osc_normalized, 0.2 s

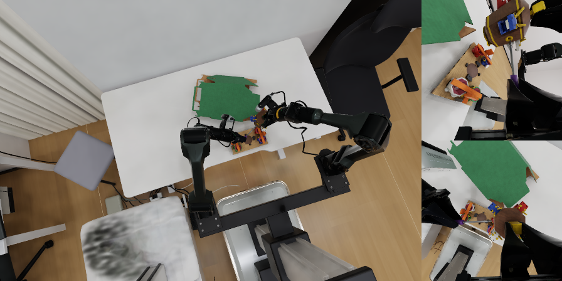R 287 -93 218, 30 16 -94, 48 -87 1, 19. L 225 35 164, -33 -84 -42, -45 -25 85, 13. Camera 42 257 1255, 20 -6 -98, -29 -96 0

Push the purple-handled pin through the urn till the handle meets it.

[0.000, 0.000, 0.000, 0.000, 0.000, 0.000, 0.99, 0.018, -0.027, -0.002, 0.000, 0.000, 0.000, 1.00]
